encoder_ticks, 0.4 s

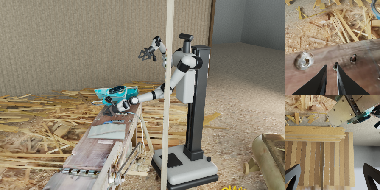R joints 40 70 119 -142 15 -69 -81, 282 -252 372, 80 0 -60, -1 100 -2, 89. L joints -10 -26 15 -73 -46 14 -47, 671 24 28, 69 -55 -47, -63 -78 -1, 15. Camera 982 1775 818, -31 -89 -34, -94 33 0
2506,2847,3401,432,2220,1258,1131,89,1938,1754,2216,1221,1529,2206,1511,15

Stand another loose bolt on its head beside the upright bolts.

2506,2847,3401,432,2220,1258,1131,89,1952,1755,2189,1182,1528,2237,1489,16
